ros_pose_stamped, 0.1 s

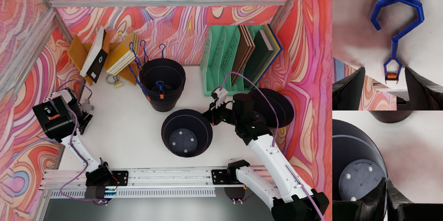R 250 -164 191, 62 63 -47, 63 -75 -18, 2. L 255 516 12, -22 10 -97, -32 -95 -3, 58. Camera -111 15 849, 50 0 -86, -1 -100 -1
right_pose: {position: {x: 0.2505, y: -0.1638, z: 0.1912}, orientation: {x: -0.820, y: -0.250, z: -0.452, w: 0.248}}
right_gripper: {position: 0.0017}
left_pose: {position: {x: 0.2549, y: 0.5156, z: 0.0121}, orientation: {x: -0.980, y: 0.160, z: 0.116, w: 0.032}}
left_gripper: {position: 0.0577}

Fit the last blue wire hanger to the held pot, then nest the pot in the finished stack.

right_pose: {position: {x: 0.2488, y: -0.1646, z: 0.1854}, orientation: {x: -0.826, y: -0.247, z: -0.443, w: 0.247}}
right_gripper: {position: 0.0000}
left_pose: {position: {x: 0.2500, y: 0.5120, z: 0.0101}, orientation: {x: -0.979, y: 0.158, z: 0.123, w: 0.024}}
left_gripper: {position: 0.0164}
